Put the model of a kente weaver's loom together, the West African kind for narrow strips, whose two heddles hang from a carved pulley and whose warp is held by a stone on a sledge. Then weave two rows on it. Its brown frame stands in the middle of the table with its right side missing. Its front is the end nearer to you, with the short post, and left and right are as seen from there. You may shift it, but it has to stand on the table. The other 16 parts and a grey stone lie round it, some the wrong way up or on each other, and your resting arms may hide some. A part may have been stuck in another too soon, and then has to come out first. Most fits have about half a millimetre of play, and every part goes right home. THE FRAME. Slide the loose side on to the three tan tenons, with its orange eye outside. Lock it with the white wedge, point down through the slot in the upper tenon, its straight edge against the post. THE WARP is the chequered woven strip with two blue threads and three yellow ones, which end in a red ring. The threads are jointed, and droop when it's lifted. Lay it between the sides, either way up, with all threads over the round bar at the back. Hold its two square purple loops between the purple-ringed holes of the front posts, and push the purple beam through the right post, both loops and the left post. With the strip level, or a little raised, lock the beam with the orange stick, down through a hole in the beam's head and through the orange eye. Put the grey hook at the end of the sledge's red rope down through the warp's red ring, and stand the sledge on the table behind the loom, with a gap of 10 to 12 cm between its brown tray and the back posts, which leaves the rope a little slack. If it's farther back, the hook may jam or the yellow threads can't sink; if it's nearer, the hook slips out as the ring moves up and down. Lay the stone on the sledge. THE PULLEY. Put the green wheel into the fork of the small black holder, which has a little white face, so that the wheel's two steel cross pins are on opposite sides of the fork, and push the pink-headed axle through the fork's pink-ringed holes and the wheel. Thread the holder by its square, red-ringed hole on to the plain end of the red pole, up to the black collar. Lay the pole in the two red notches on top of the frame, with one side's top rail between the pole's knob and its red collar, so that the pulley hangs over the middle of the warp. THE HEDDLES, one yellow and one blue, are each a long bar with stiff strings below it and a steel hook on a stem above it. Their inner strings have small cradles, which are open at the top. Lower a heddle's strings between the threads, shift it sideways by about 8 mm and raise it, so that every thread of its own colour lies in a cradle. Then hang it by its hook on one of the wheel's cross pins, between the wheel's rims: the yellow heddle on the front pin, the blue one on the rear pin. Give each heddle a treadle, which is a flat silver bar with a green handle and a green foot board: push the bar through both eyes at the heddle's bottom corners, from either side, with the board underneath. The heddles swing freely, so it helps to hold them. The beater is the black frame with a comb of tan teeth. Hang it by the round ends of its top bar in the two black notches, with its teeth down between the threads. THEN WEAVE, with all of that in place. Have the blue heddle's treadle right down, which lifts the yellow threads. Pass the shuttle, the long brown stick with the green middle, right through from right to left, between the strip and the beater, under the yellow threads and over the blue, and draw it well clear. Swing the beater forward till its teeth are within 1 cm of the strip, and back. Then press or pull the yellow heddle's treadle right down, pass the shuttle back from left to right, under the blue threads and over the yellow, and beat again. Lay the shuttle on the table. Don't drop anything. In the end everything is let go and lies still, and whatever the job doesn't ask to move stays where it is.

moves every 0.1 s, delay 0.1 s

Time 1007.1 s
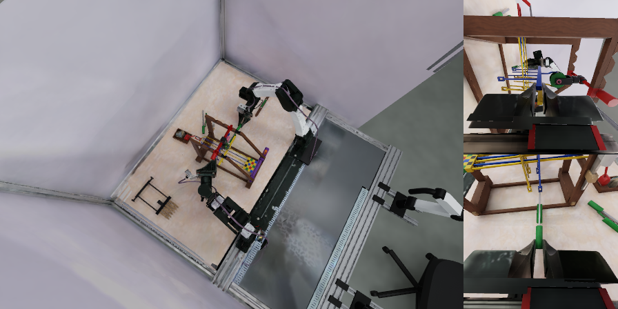C574 R512811384449533421417504556015 L476785326499500600500400500012

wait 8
R499500499
R497500497
R496500496501499501490
R495500495
R495499495
